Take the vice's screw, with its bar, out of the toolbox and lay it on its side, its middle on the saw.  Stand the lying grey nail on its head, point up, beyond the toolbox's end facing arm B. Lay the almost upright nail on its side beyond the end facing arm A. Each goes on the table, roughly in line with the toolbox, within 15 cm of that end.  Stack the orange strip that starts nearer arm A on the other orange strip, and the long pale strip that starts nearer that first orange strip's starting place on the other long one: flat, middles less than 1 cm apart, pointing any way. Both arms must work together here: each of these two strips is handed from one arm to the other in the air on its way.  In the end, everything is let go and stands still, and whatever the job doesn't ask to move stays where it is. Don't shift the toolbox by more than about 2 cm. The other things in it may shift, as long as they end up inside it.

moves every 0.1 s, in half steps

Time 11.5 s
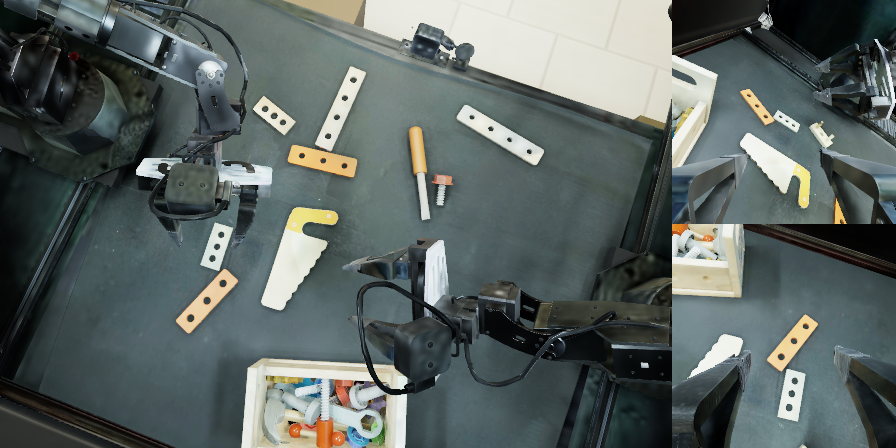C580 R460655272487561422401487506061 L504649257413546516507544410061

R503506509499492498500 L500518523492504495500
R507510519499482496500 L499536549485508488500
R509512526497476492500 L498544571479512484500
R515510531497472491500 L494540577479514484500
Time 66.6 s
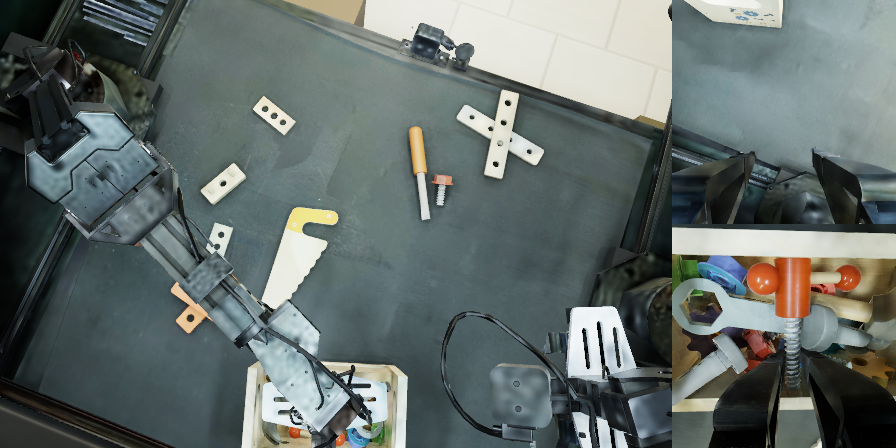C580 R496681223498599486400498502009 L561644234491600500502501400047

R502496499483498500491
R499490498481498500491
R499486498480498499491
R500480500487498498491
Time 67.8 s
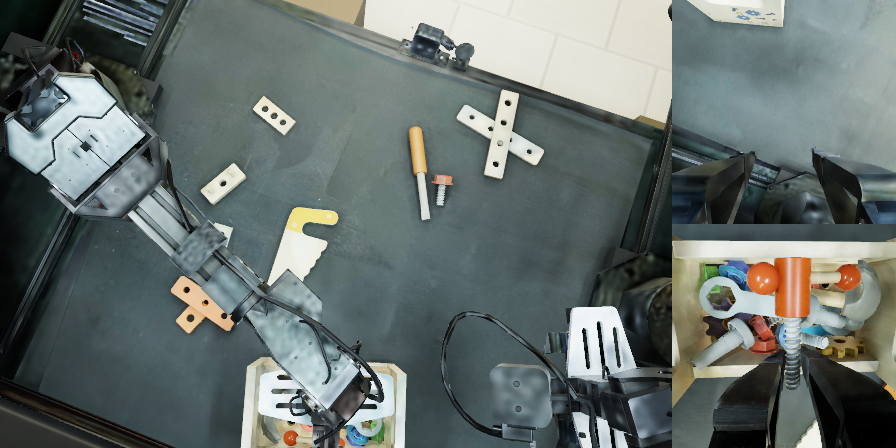C580 R497667224495597477400496505009 L561644234491600500502501400047

R538424552496516499491
R548452568496518501491
R534464547496510499491
R528476543498512501491
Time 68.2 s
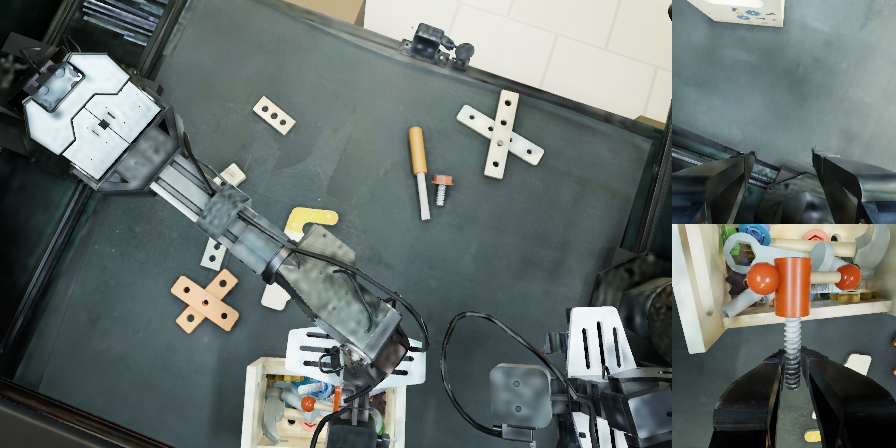C580 R504662235491597478401494513009 L561644234491600500502501400047

R526482548499520503491
R530488559499524504491
R528494547499514503491
R516500551499514504491
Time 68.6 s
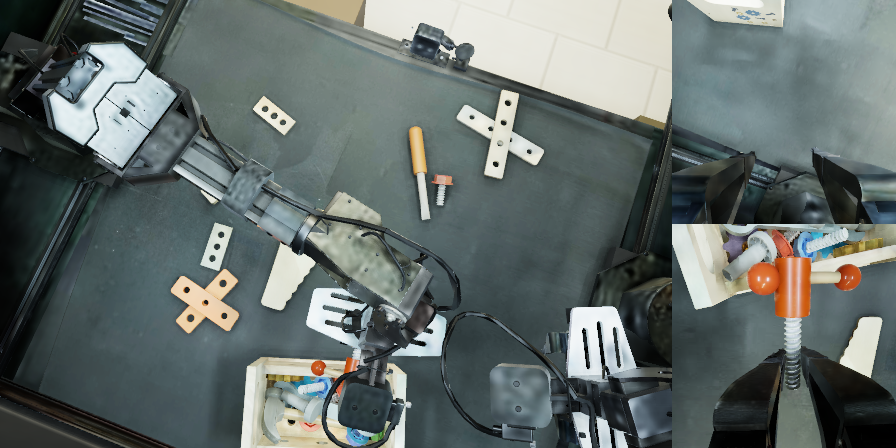C580 R509661245487597480403492525009 L561644234491600500502501400047

R503506556499524504491
R497512567503528508491
R483512570502524506491
R469510567501524504491
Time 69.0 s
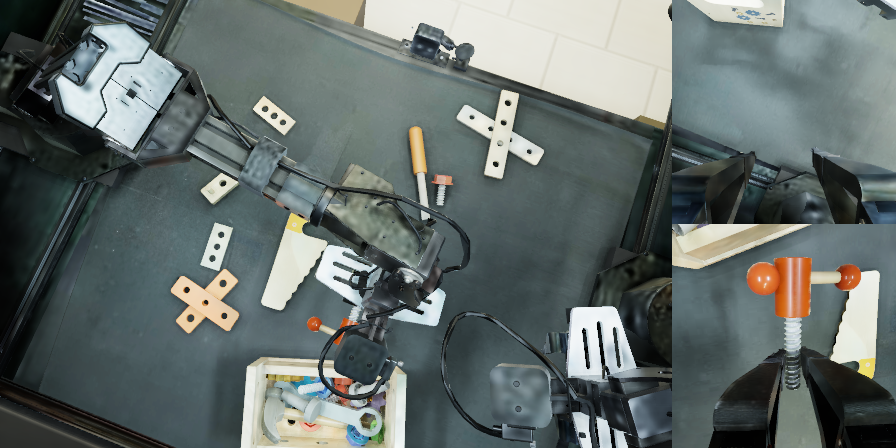C580 R508668257478596485409485540009 L561644234491600500502501400047

R458510562499524504491
R468500535499516503491
R465504534498514501491
R454510538500518500491
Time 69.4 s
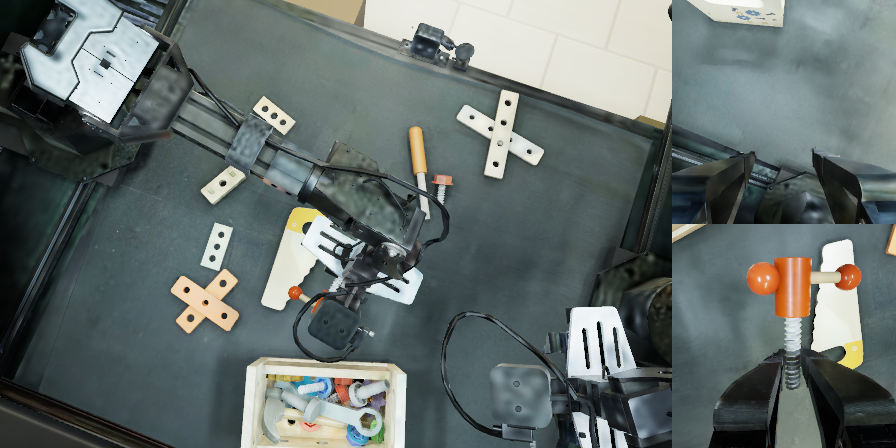C580 R501672265473596489415482550009 L561644234491600500502501400047

R446516545501522502491
R462506531501514502491
R466512529501512502491
R464518530501514502491
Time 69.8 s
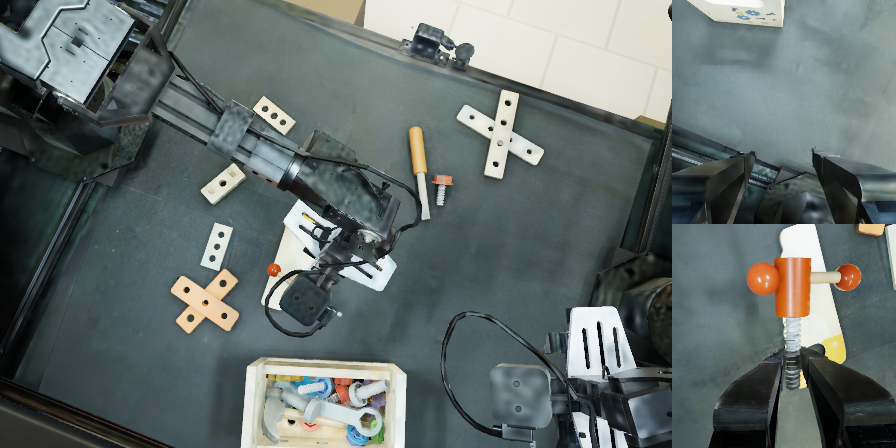C580 R494677271470595493421479558009 L561644234491600500502501400047

R465522532498514501491
R470518528498512501491
R479508518500508500491
R486508509
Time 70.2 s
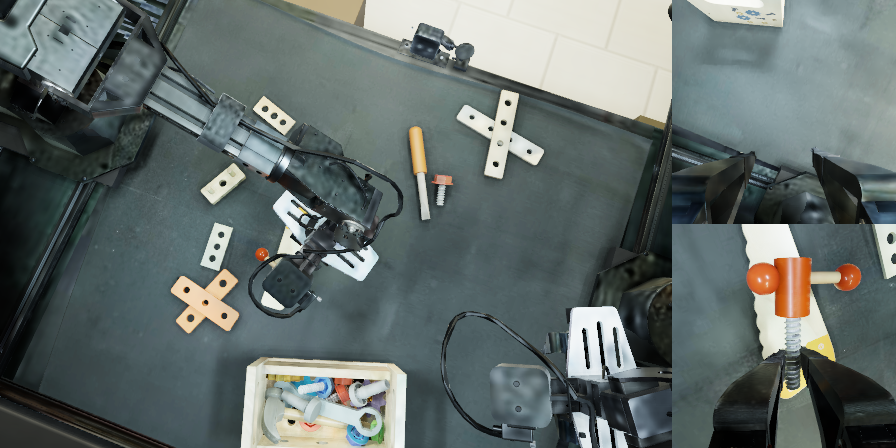C580 R490682276468595495426478563009 L561644234491600500502501400047

R492510503
R496510501
R496510501
R494512502
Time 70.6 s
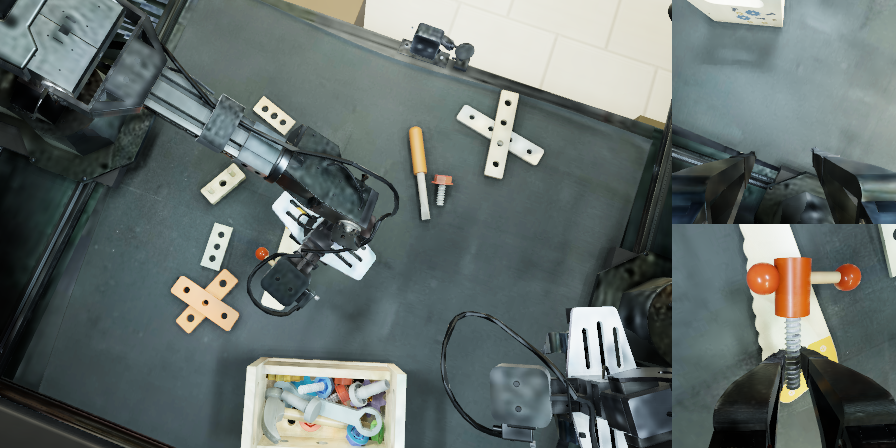C580 R490684276470595495426479564009 L561644234491600500502501400047

R494516502
R494518502
R492518503
R494512502
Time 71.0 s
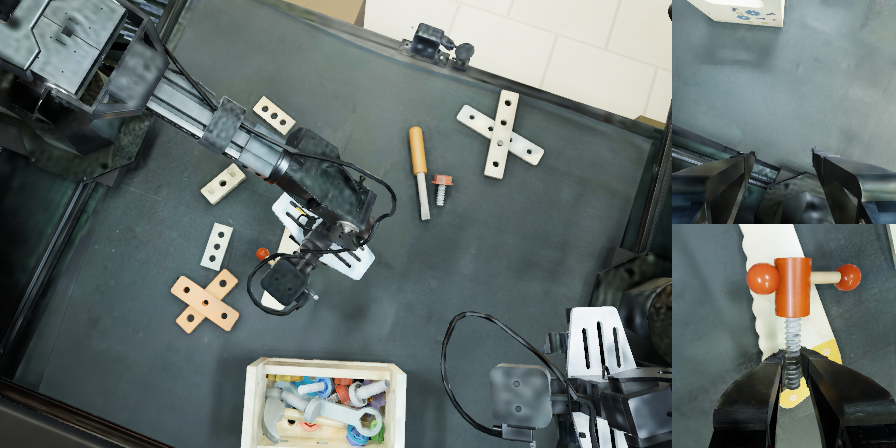C580 R490686276470595495426480564009 L561644234491600500502501400047

R494506500
R494504500
R494504500
R494504500
R494504500
R496504499
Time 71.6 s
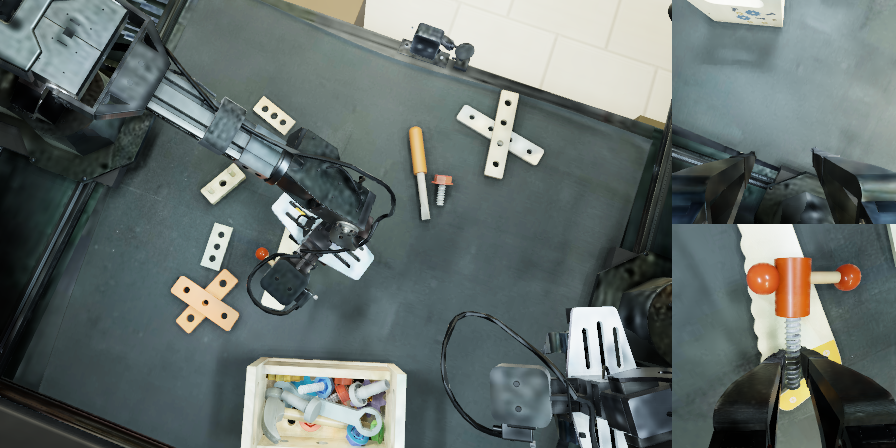C580 R489687276470595495426479564009 L561644234491600500502501400047

R496502499
hold
hold
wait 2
R499508503
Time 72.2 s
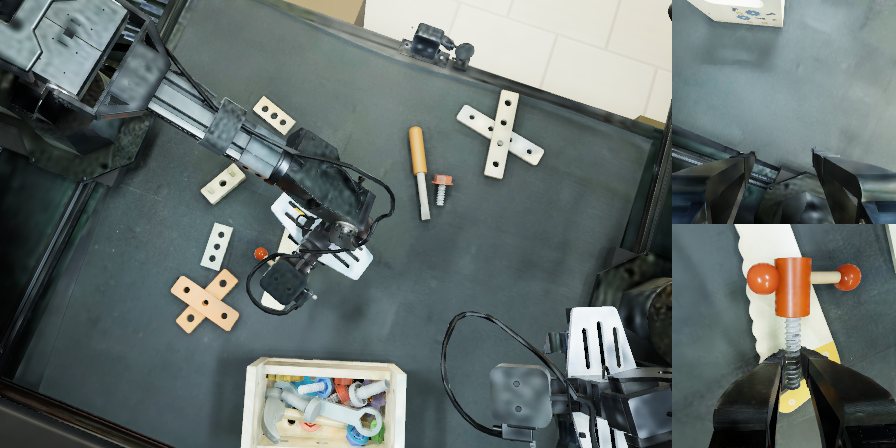C580 R489687277469595495426479564009 L561644234491600500502501400047

R498518505
R499522504
R501518504
R501510504
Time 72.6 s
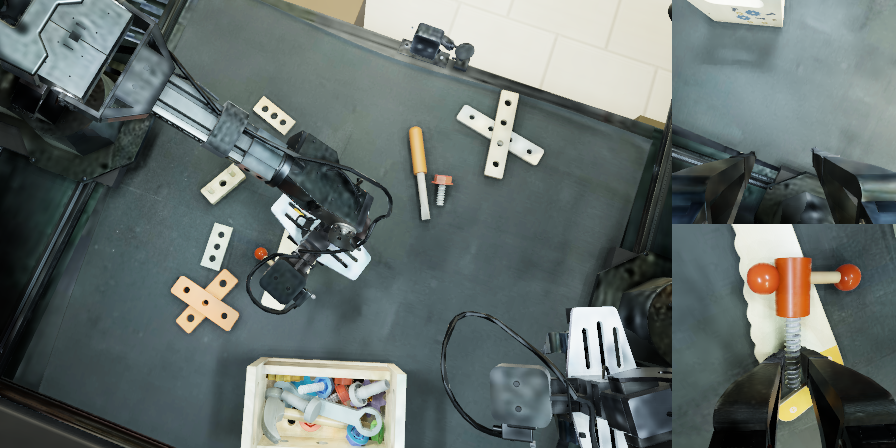C580 R489690277469595496426479564009 L561644234491600500502501400047

R503506503
R503504503
R503502503
R501502504500500500521
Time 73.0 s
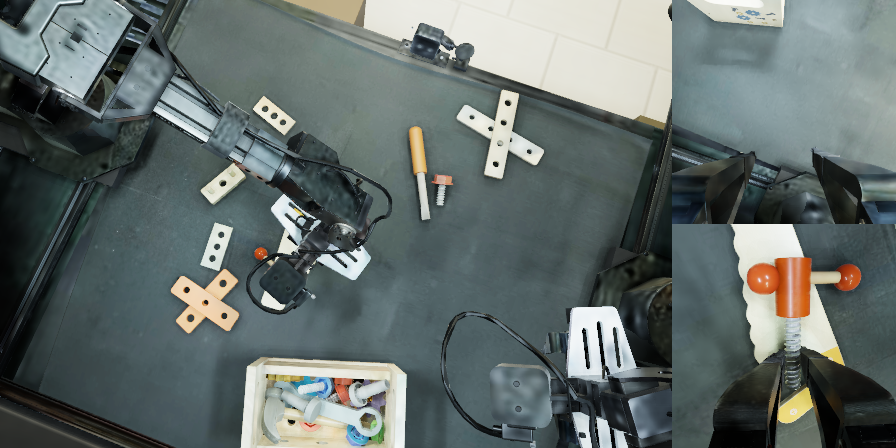C580 R488690277469595496426479564011 L561644234491600500502501400047

R501502504500500500521
R501502502500500500516
hold
hold
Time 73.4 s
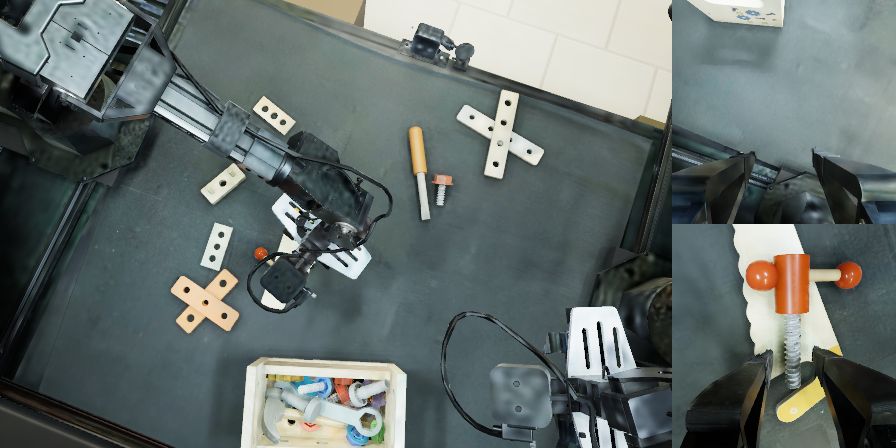C580 R489690277469595495426479564028 L561644234491600500502501400047

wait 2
R499468498
R501438497500498500500
R505424479501482496500
R511422460501466491500
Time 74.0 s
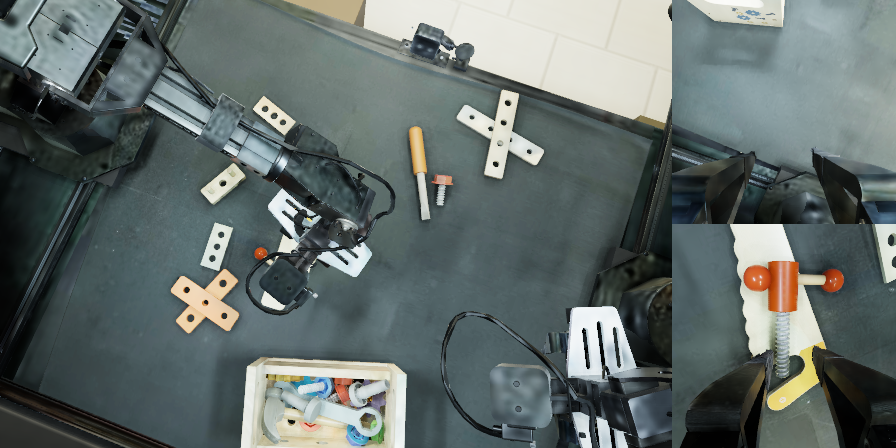C580 R488684277468595495422477558028 L561644234491600500502501400047

R509442443503460490500
R507456436503460490500
R506464434503460490500
R509466437502460489500
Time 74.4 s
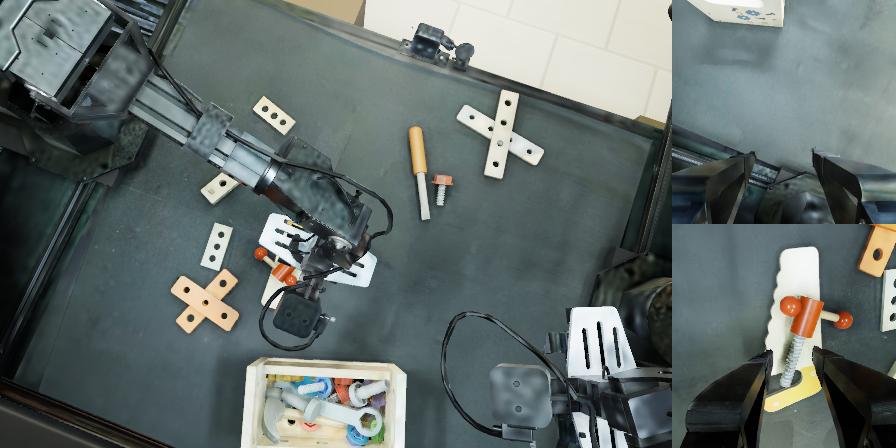C580 R488679268472596491409477534028 L561644234491600500502501400047

R509468437500460489500
R509468437500460489500
R509468437502460489500
R509470435502458489500
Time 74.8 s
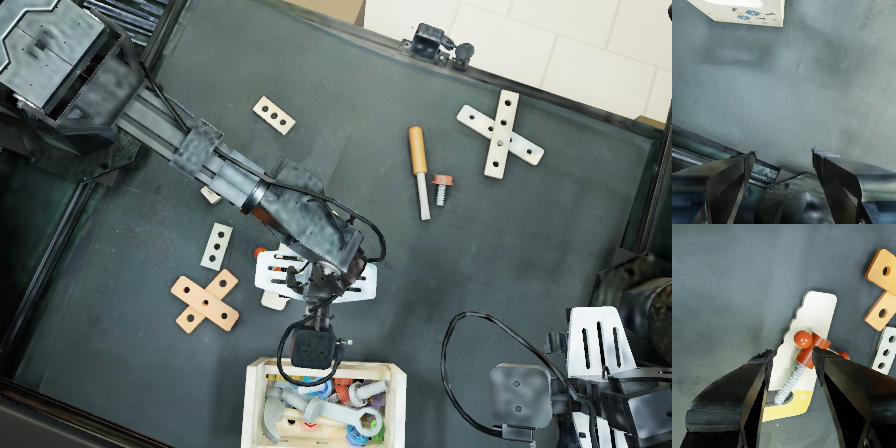C580 R489676259479597487402479507028 L561644234491600500502501400047

R509472437503458490500
R507474438503460490500
R508478440503460490505
R507480438503460490505
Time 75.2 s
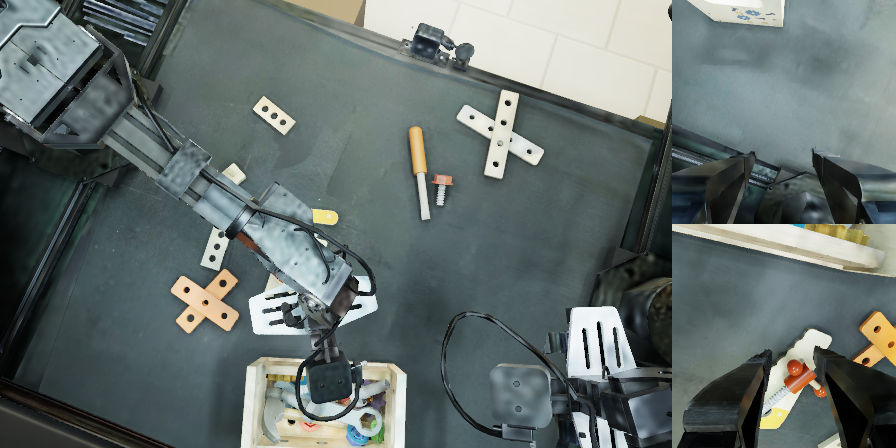C580 R490673250486598485404483480031 L561644234491600500502501400047

R507480438503460490500
R506480439503460490500
R508478440503460490500
R507478438503460490500
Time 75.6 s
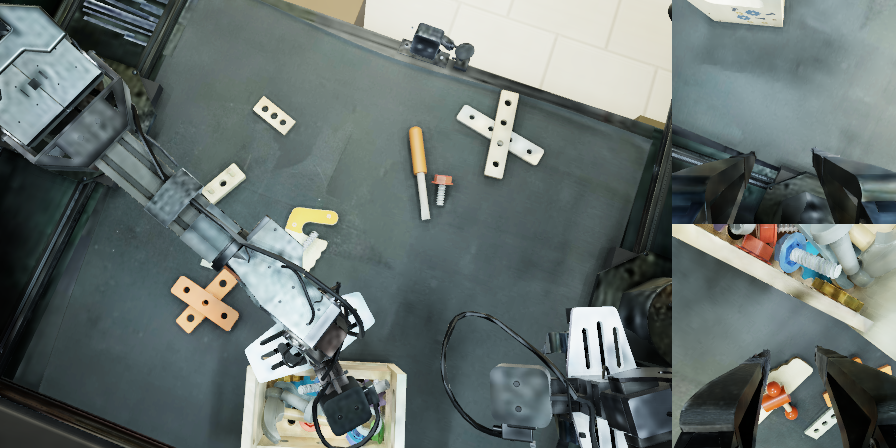C580 R490671241493599486412487454032 L561644234491600500502501400047

R507476438503460490500
R506478439504460492500
R506476440504460492505
R504476439503460490505
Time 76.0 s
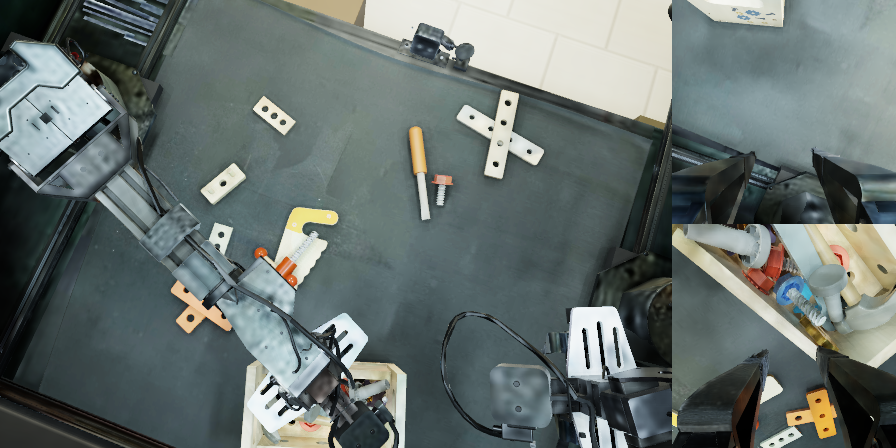C580 R491670232499599488428491432035 L561644234491600500502501400047

R504474439503458490500
R504476439503460490500
R504480458502476493500
R504480463502478493500
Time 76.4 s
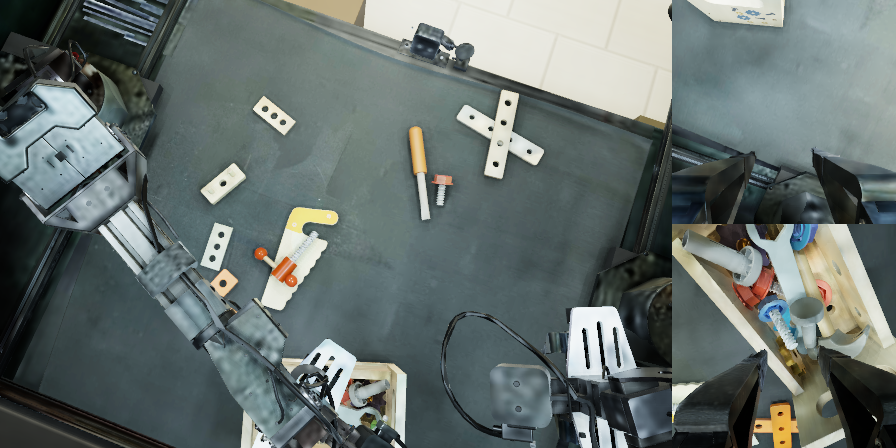C580 R491668224503600491444495417037 L561644234491600500502501400047

R504482464502476493500
R504482464501476491500
R500482470499486492500
R498490477500490494500
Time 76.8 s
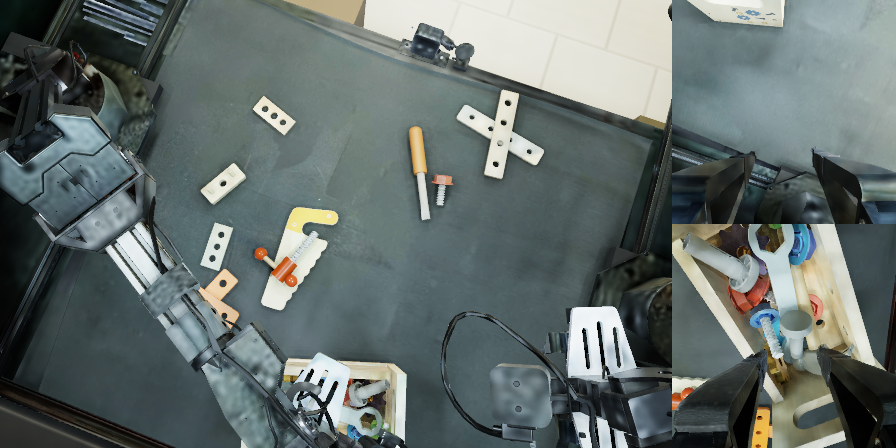C580 R491668220506600494455497411037 L561644234491600500502501400047

R502494482498492494500
R503496484498494494500
R503498484498494494500
R502498482498494494500
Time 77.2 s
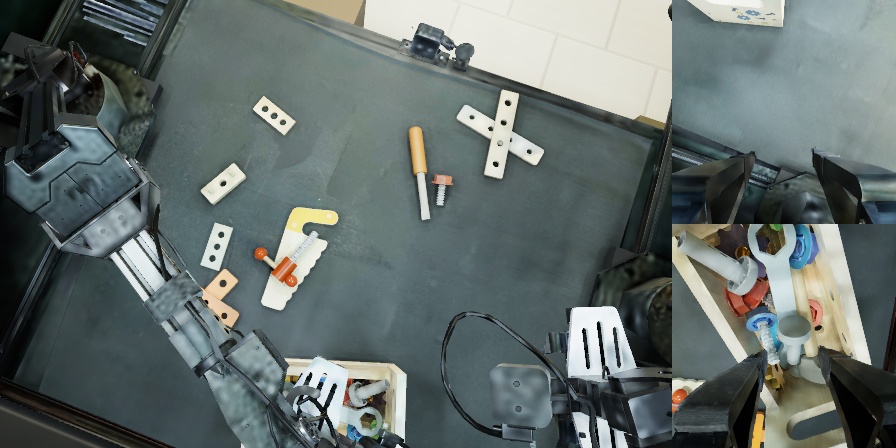C580 R492670219506600495459498409037 L561644234491600500502501400047

R501496480498494494500
R500494483498496494500
R500488487498498494500
R500484489498498494500
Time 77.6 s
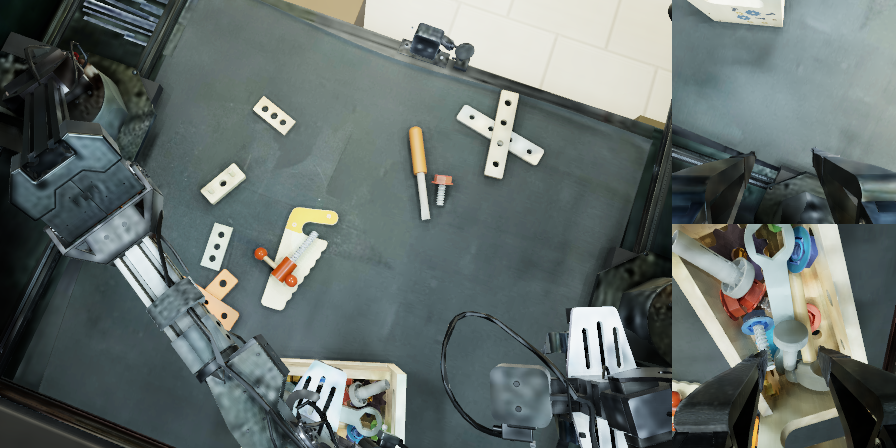C580 R492672218506600496460498408037 L561644234491600500502501400047

R500484489498498494500
R500482489496500495500
R500484489496500495500
R500484489
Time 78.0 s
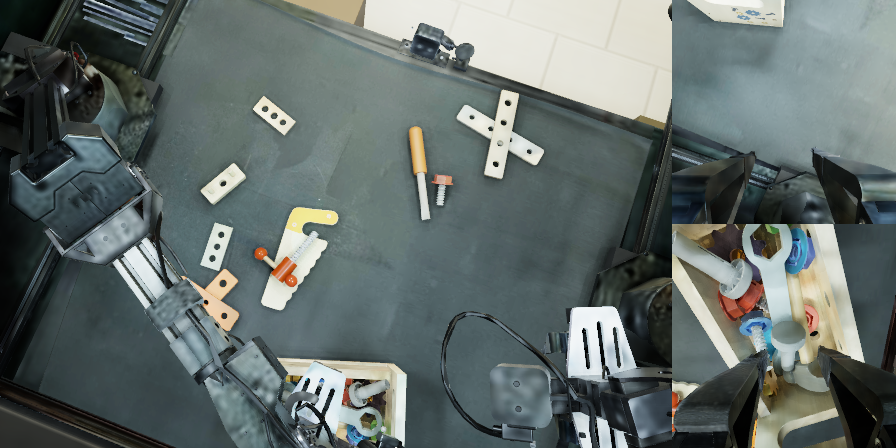C580 R492671217507600495461498408037 L561644234491600500502501400047

R502484493
R501488497
R500492500
R500494500
R500494500
R500494500
R500494500
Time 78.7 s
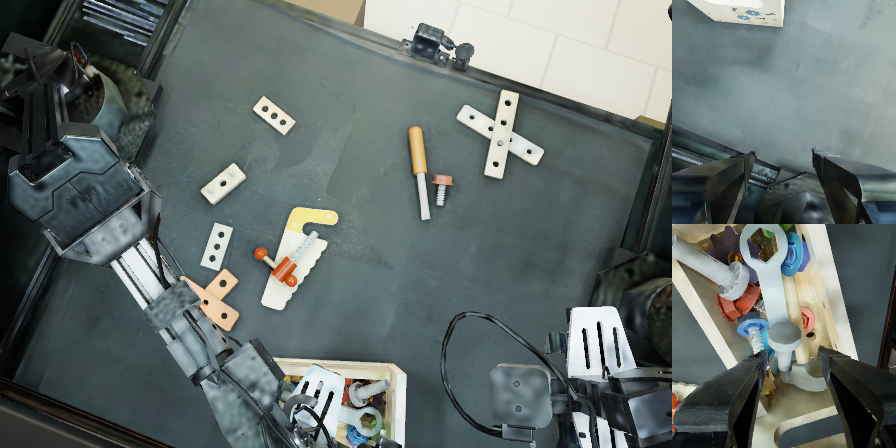C580 R492671216508599494461498408037 L561644234491600500502501400047

R500496500
hold
hold
hold
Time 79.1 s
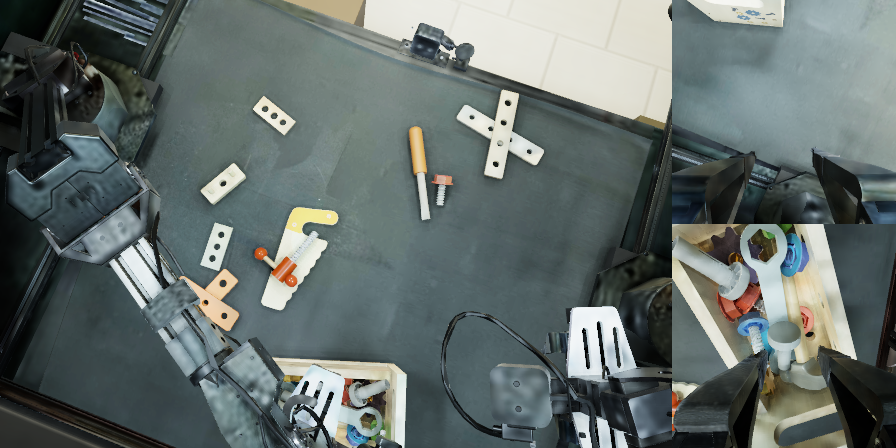C580 R492670216509599494461498408037 L561644234491600500502501400047

hold
R501518504
R501536504502498499500
R502546506
R503546503
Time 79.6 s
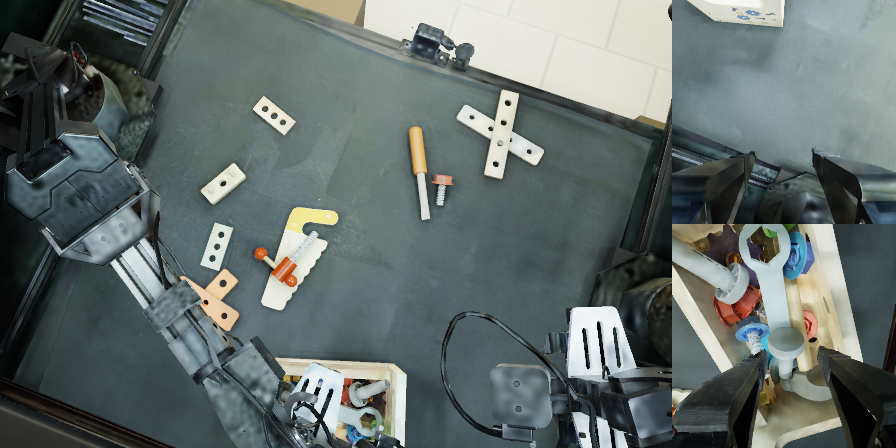C580 R492674216509599494462498408037 L561644234491600500502501400047

R503542503
R501540504
R499540504
R499542504
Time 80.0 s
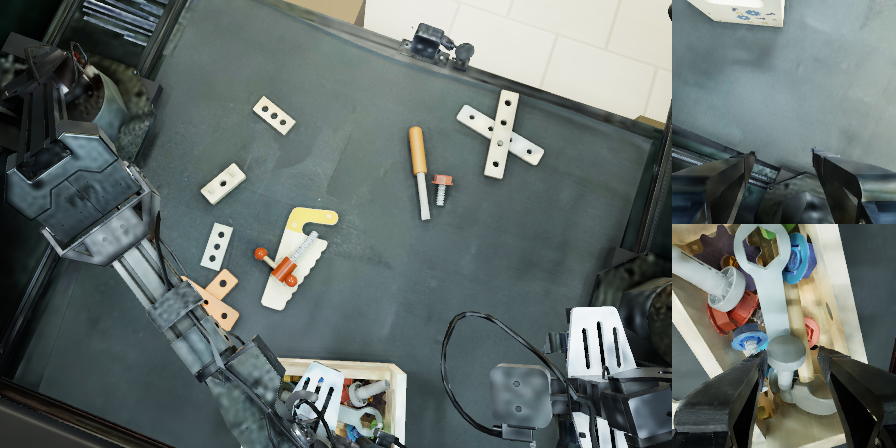C580 R492678216510599493462498408037 L561644234491600500502501400047

R499536504
R498530505
R496528506504500505500
R498528505504500505500
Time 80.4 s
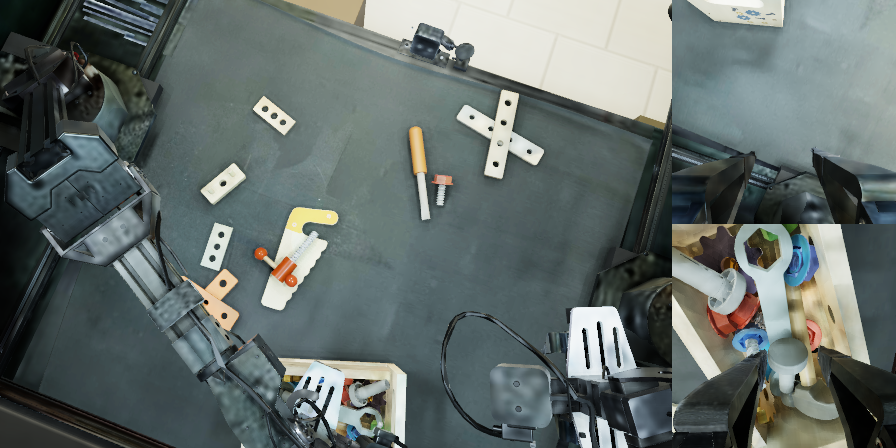C580 R492678216511599493462498408037 L561644234491600500502501400047

R498526505
R498526505
R497522503
R499514503503500501480
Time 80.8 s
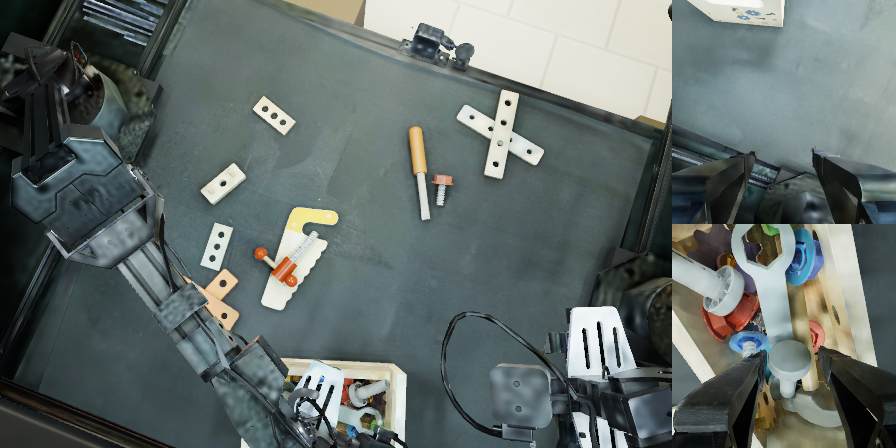C580 R492681217509599494462498408034 L561644234491600500502501400047

R501508502503500501480
R501504502502500499487
R501502502500500500488
R500504500500500500488
R498474501
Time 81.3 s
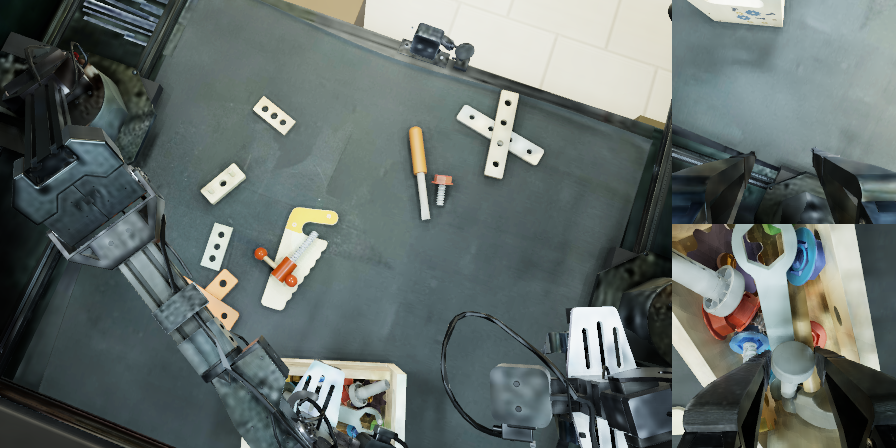C580 R492681217509599495462499408030 L561644234491600500502501400047

R501446502
R501404504
R500376506
R500396534
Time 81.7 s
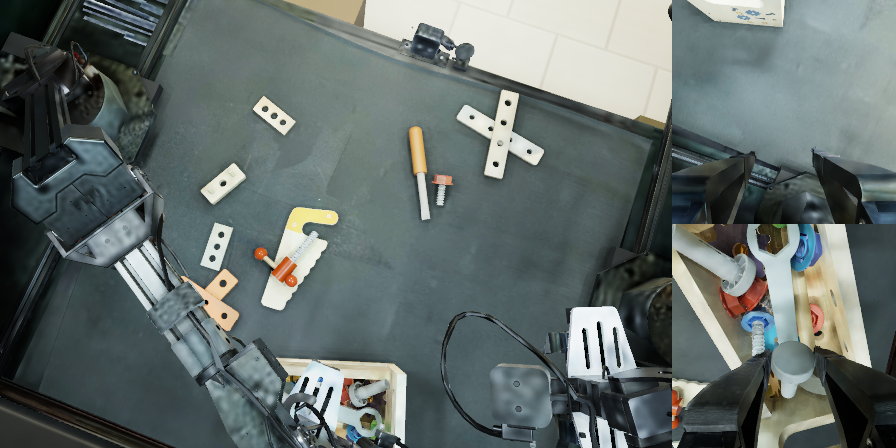C580 R491671219507600498462500408030 L561644234491600500502501400047

R498424560495500498490
R502452576
R501470585
R499478585
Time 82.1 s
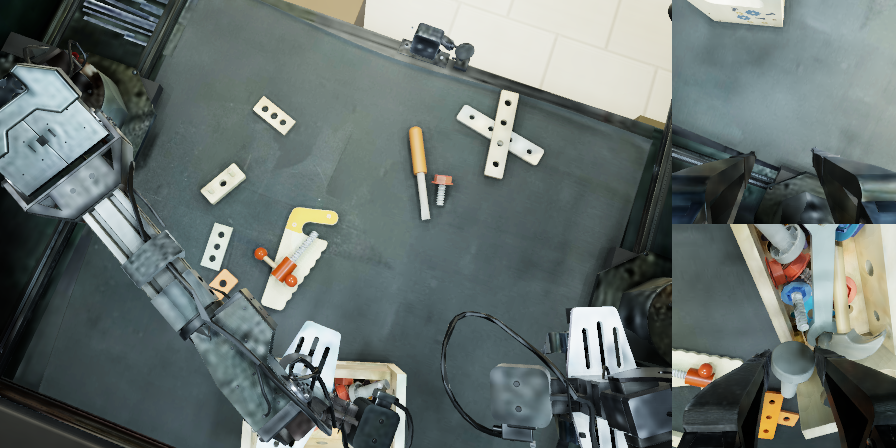C580 R490666231506600497462500408030 L561644234491600500502501400047

R496482584497500499490
R493488586
R490490584498498501490
R490490584
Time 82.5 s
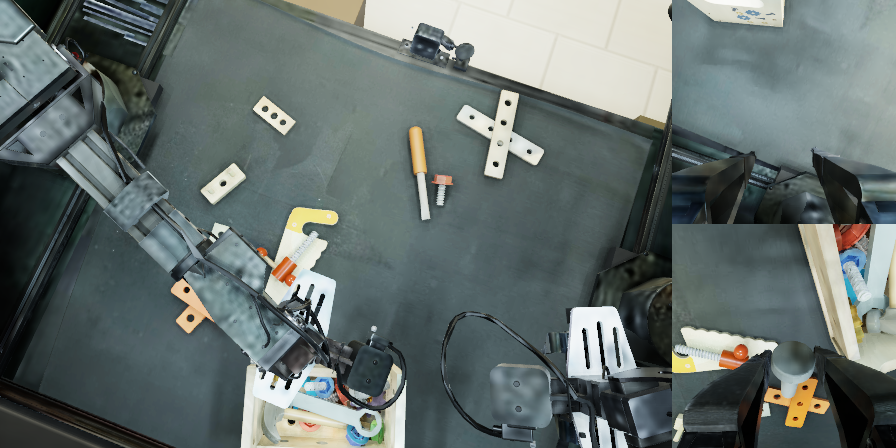C580 R488667246505600498462500408030 L561644234491600500502501400047

R480494580
R468498577498498501490
R462500571
R448502557
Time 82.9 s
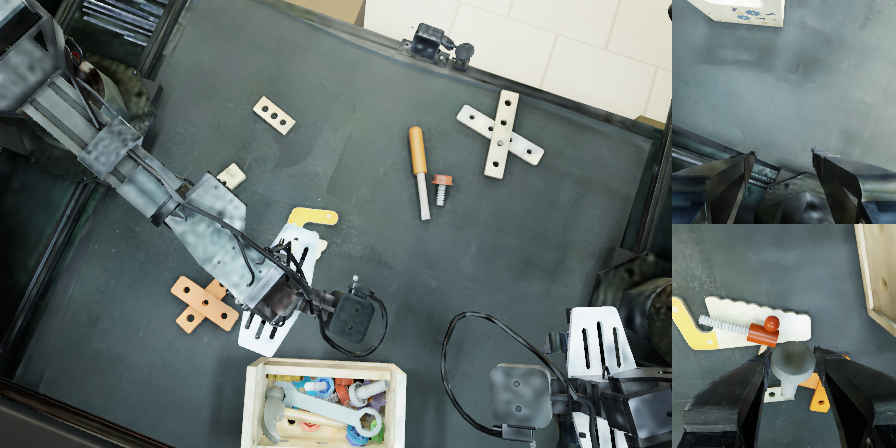C580 R482668259504600498463500407030 L561644234491600500502501400047

R436506546498498501490
R429510538
R424510519
R418512502499500503490
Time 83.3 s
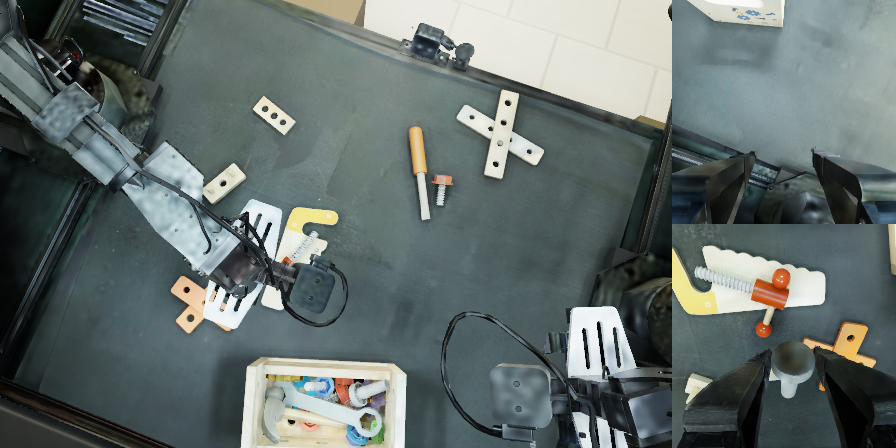C580 R470671265503600498464499407030 L561644234491600500502501400047

R416514492
R423514475
R429514462499500503490
R430514453
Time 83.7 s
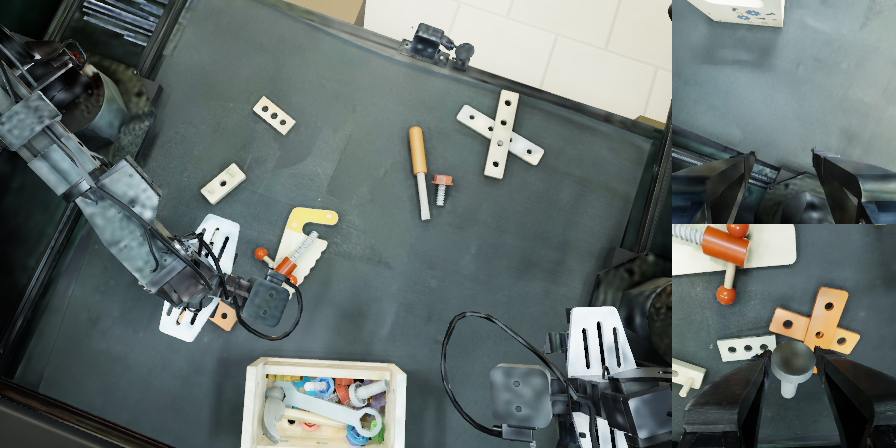C580 R457673260502600497464498407030 L561644234491600500502501400047

R439512443501500502490
R446514439
R452516432501500504490
R455514429
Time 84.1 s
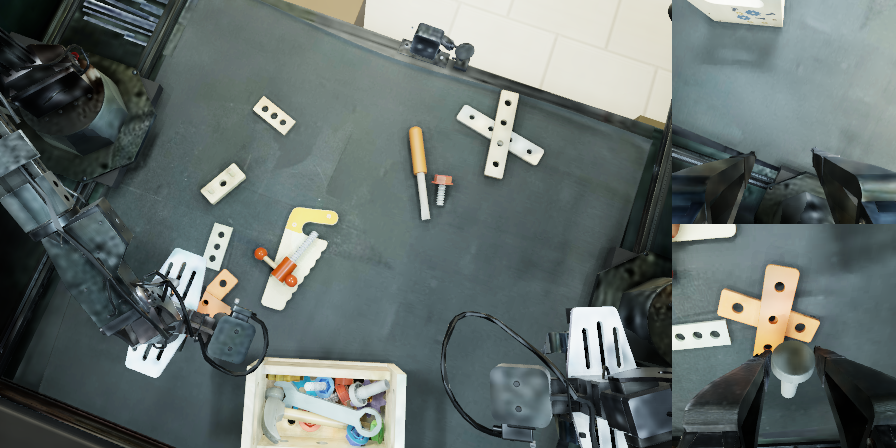C580 R447676250501600498464498407030 L561644234491600500502501400047

R457512426
R456512424501500504490
R456518431
R461522440
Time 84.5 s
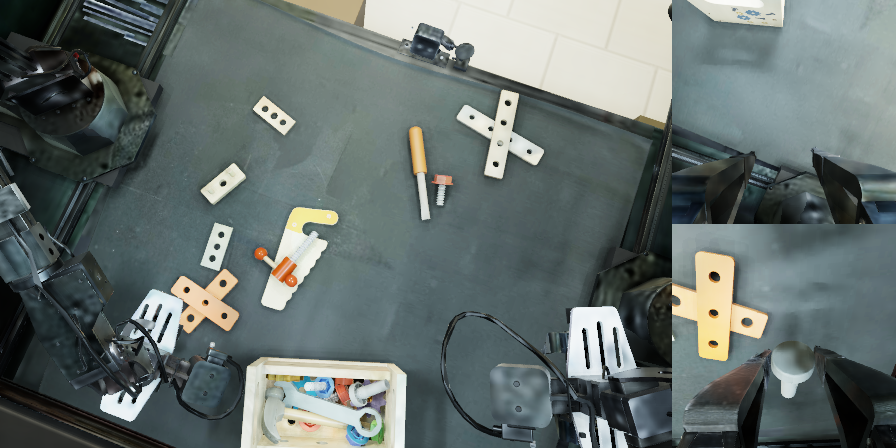C580 R440678238499600498464498407030 L561644234491600500502501400047

R469522449
R476518458
R485512469
R493516479
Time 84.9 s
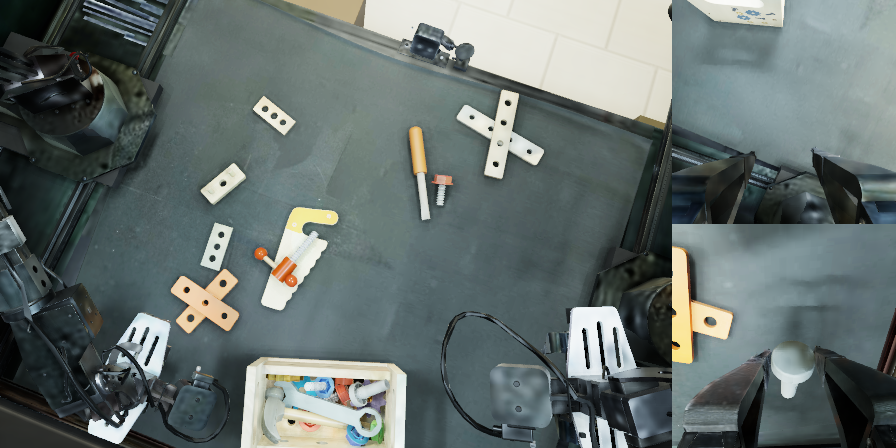C580 R436681232498600499464498407030 L561644234491600500502501400047

R498520488
R499520492
R497518492
R496520495
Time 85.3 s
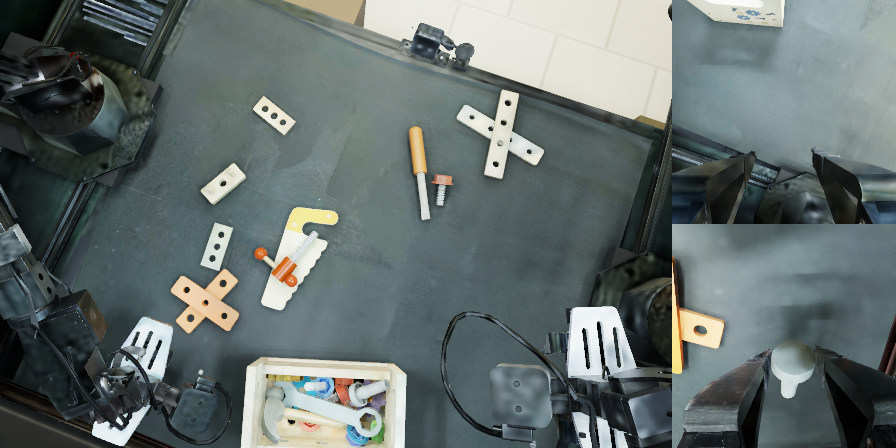C580 R436684231499600498464498407030 L561644234491600500502501400047

R495520498
R496520499
R494518500
R494514502
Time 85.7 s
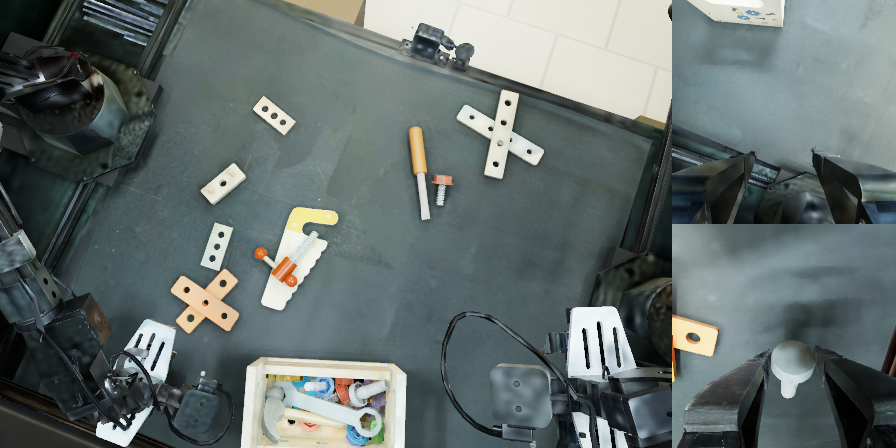C580 R436686230499600498464497407030 L561644234491600500502501400047

R494510502
R494506502
R497506503
R495506504
R496504501
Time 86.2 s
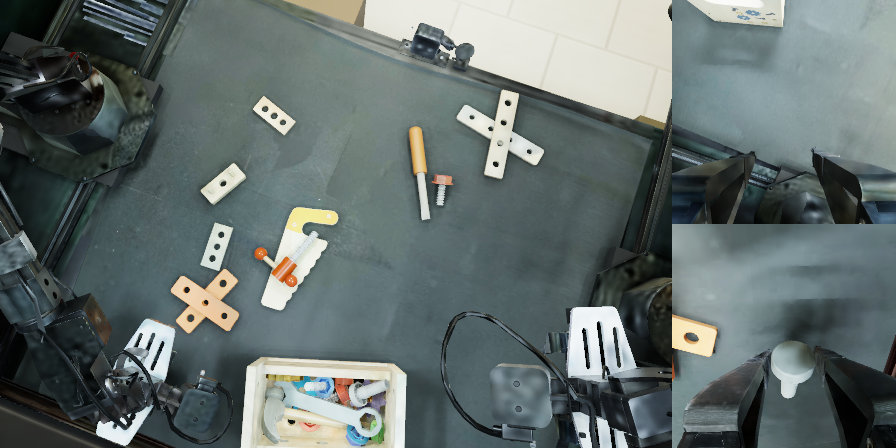C580 R435687230499600498464498407030 L561644234491600500502501400047

hold
hold
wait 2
R500506500502500506490
R500514500504500511490
